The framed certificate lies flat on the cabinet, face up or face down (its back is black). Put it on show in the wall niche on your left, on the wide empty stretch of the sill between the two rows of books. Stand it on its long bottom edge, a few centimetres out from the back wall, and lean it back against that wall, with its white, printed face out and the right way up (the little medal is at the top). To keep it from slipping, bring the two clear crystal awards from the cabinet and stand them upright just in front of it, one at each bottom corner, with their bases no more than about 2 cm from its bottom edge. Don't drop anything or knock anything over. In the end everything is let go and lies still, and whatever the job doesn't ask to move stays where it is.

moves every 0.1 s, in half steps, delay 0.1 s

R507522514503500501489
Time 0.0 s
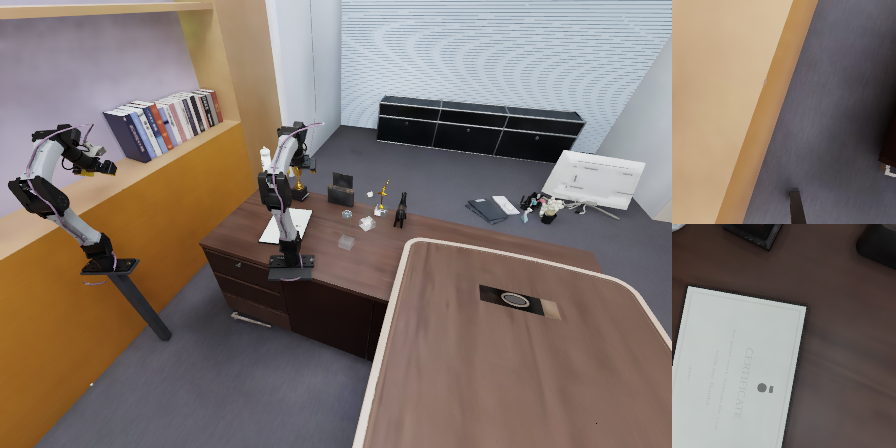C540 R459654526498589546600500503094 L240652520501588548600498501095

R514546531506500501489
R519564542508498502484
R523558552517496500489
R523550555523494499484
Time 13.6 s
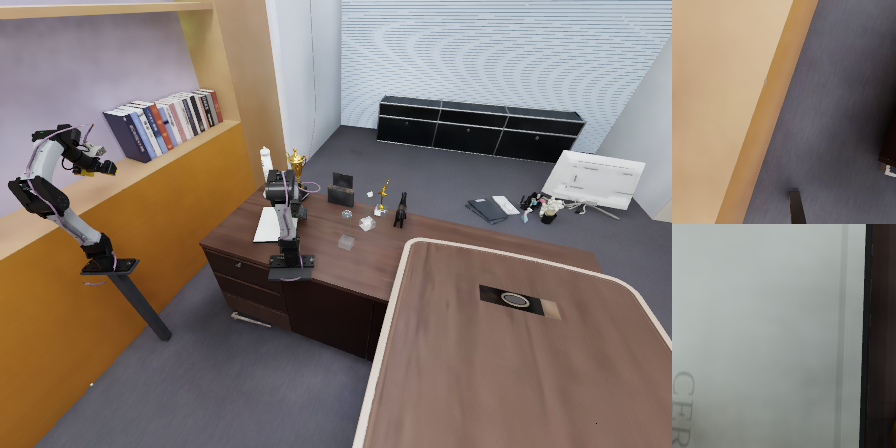C540 R441724535478584549598520510091 L240652520501588548600498501095

R513448540529504500500
R513448540529504500500
R511452541527504501500
R507464534522502500500
R503476525514500500500
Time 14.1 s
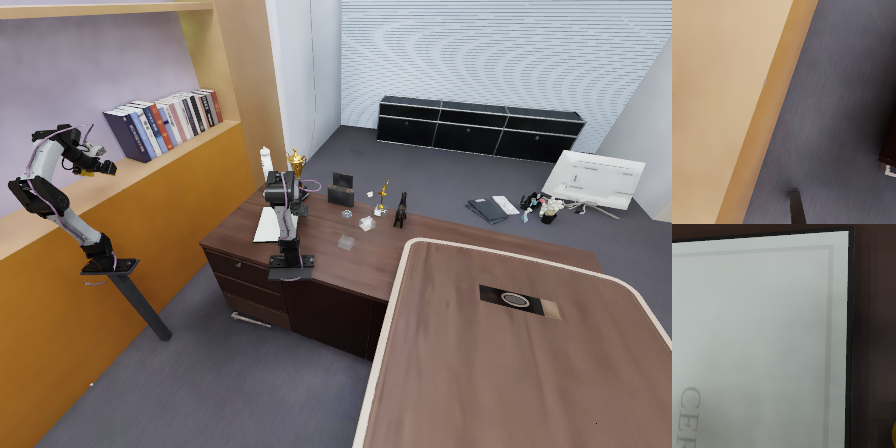C540 R442720537479581555598519509091 L240652520501588548600498501095

R501484516510500500500
R501488512507500500500
R501492509
R501496504
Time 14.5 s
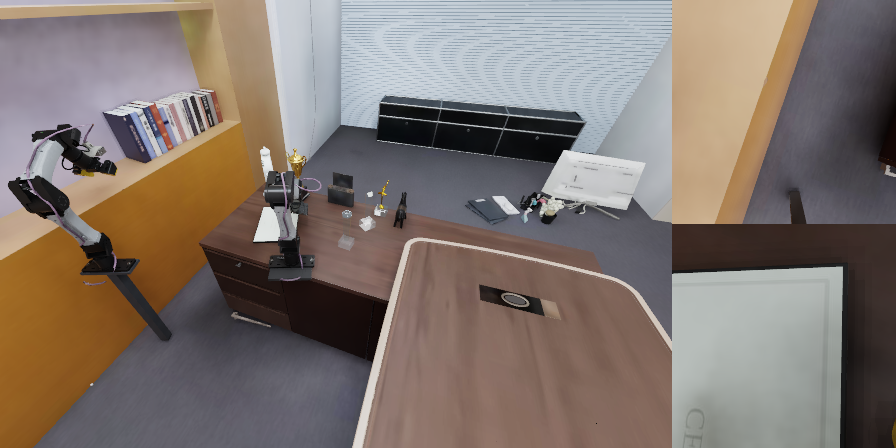C540 R442718540479578559598519510091 L240652520501588548600498501095

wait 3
R498510501
R498520501
R497530502
R496542498
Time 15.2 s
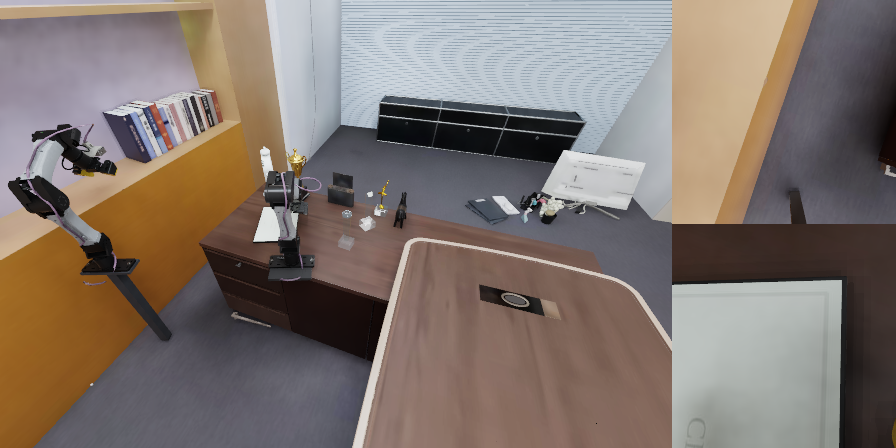C540 R442717541479576561598518511091 L240652520501588548600498501095

R490544492
R485536493
R478524496
R469520494
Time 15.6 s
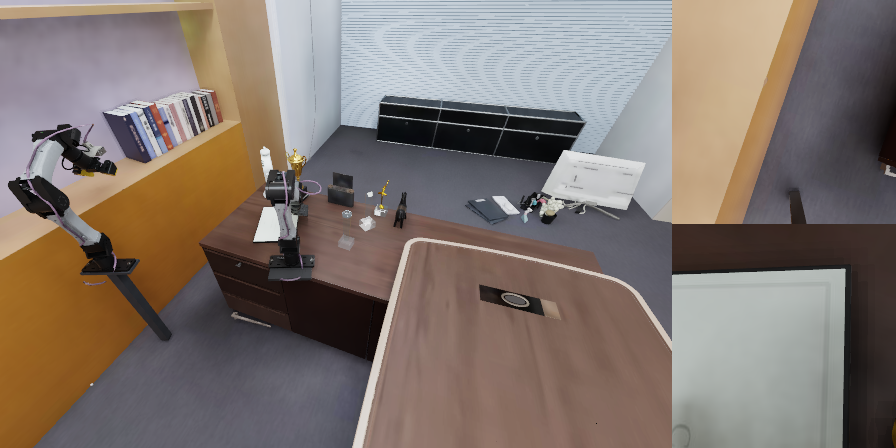C540 R442721541478576561598519511091 L240652520501588548600498501095

R464520493494500499500
R463522492493498500500
R463522492492496498500
R459520494494494499500
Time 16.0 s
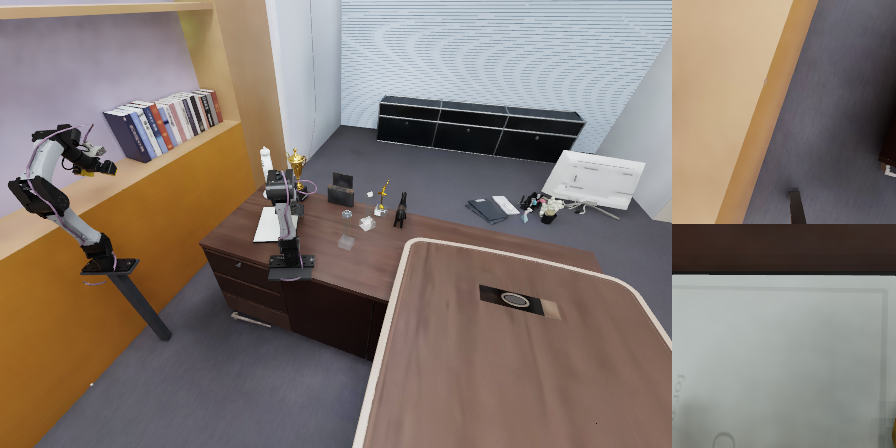C540 R435721541476576560597519516091 L240652520501588548600498501095

R457516498494492499500
R454514500494490499500
R451514500493488500500
R451514500493488500500
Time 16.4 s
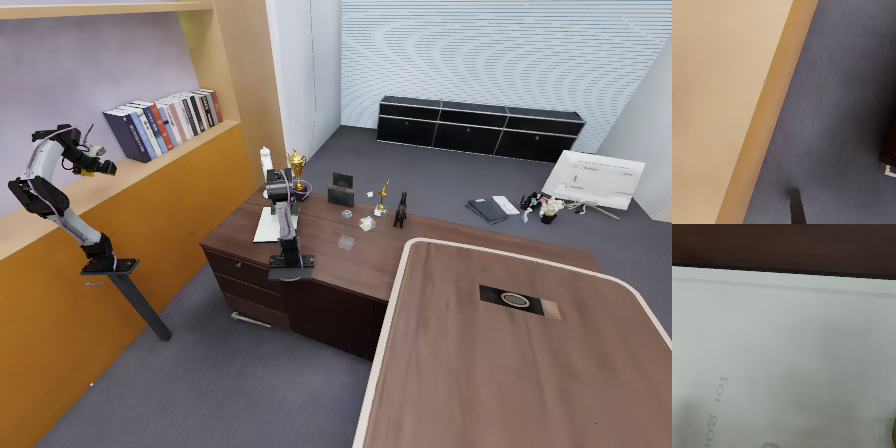C540 R429722541472576559596518522091 L240652520501588548600498501095

R451514500493488500500
R450514498493486500500
R450514498493486500500
R449514496493484500500
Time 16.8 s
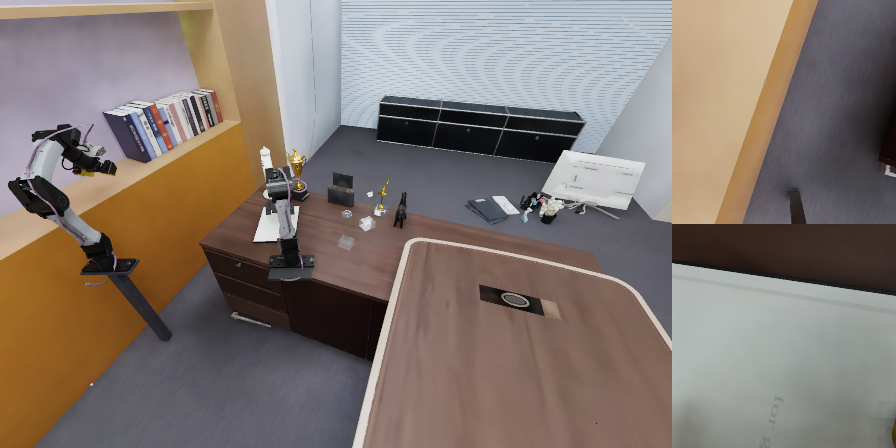C540 R422722542468576557594518529091 L240652520501588548600498501095

R449514496493484500500
R447514497493482497500
R447516497493480497500
R447516497493480497500
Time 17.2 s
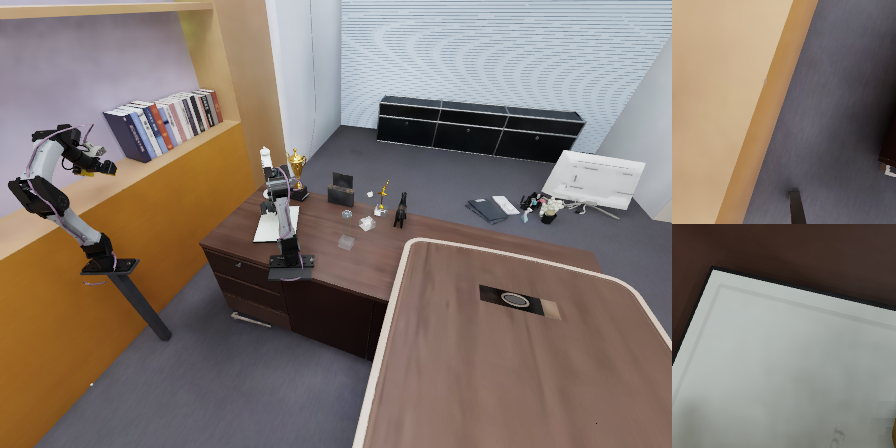C540 R414722544463575554591518537091 L240652520501588548600498501095

R449516494493480497500
R449518494492478496500
R449518494492478496500
R449518494492478496500
